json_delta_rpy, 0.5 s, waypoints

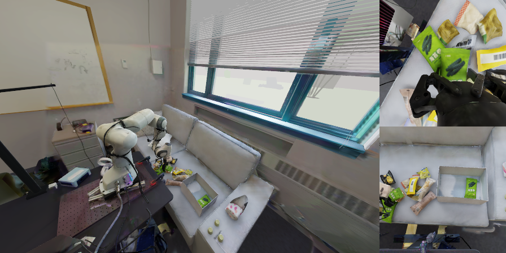R 405 183 22, -12 4 -99, 83 55 -8, 82. Camera -73 -677 1075, 62 64 -45, 74 -67 6

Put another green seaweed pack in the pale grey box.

{"arm": {"position": {"x": -0.9, "y": -0.9, "z": 7.9}, "rotation": {"roll": 0.0, "pitch": 0.1, "yaw": 0.0}, "grip": 0.94}}
